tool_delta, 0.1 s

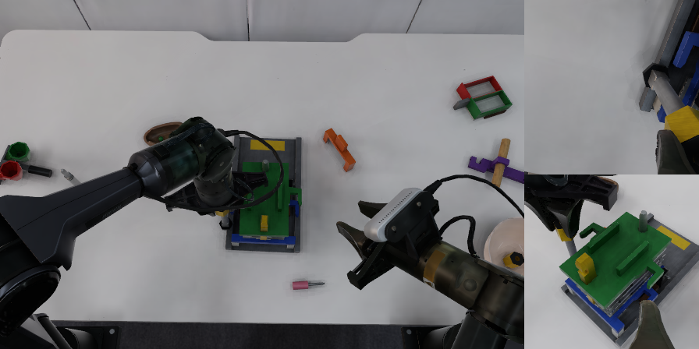R 138 601 178, -57 58 58, 74 6 67, 40. L -72 709 235, 0 100 -2, 96 0 27, 25. Camera 858, 0 92 38, 100 0 0

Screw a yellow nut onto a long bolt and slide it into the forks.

R500500500500500500499 L499500500501501504475
